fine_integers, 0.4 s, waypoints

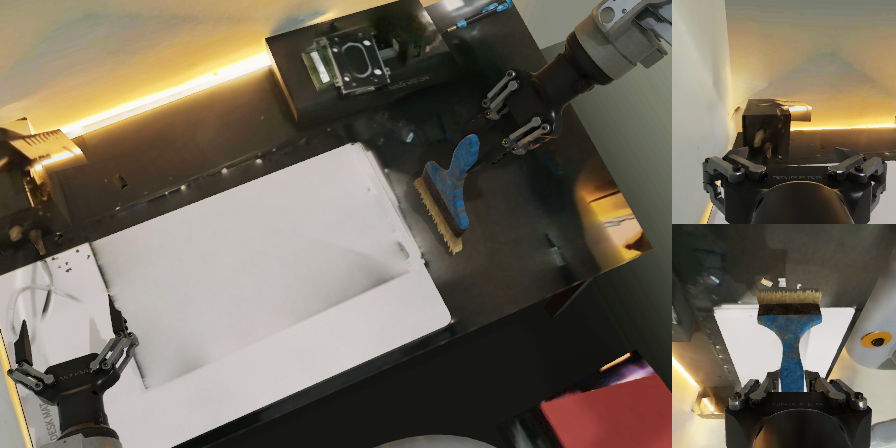R 488 -304 181, 0 74 -68, -100 1 2, 30. L 547 204 115, 96 -14 -25, -14 -99 1, 102. Camera 158 33 1090, 33 -16 -93, -44 -90 0
48763,-30374,18116,-17170,17548,7683,2981,54704,20358,11529,24079,-1649,18635,10180

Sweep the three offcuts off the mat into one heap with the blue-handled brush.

48780,-29500,20597,-17156,17506,7635,0,54704,20358,11529,24079,-1649,18635,10180
